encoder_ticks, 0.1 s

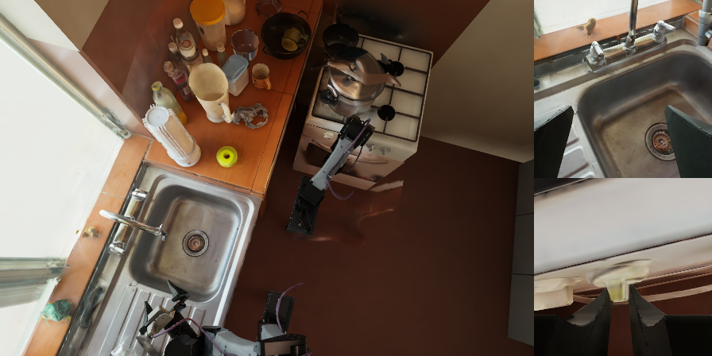R joints -110 147 33 81 -12 3, -94 -602 -180, -8 -85 -52, -97 19 -15, 15. L joints 16 76 30 43 46 2, 378 216 151, 87 -49 -5, -49 -87 2, 87. Camera 84 23 1116, 8 -26 -96, -96 -29 0
800,3721,2428,2975,1912,2078,15,2235,2917,2384,2532,2576,2071,87

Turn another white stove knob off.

800,3717,2425,2983,1908,2072,27,2235,2917,2384,2532,2576,2071,87
